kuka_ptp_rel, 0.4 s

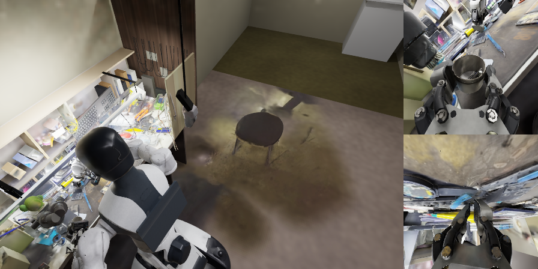R joints -12 -77 19 -76 155 -32 -73, 527 36 19, 34 26 -91, -47 88 8, 7. L joints -36 46 83 -137 94 7 13, 300 208 64, 88 -47 -9, -45 -72 -53, 59. Camera -526 269 1293, 33 -59 -74, -87 -49 0

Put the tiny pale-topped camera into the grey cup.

R: PTP_REL {A1 -2.23, A2 8.31, A3 0.16, A4 -14.35, A5 -0.86, A6 8.59, A7 4.75}
R: GRIP(0.0)
L: GRIP(48.3)
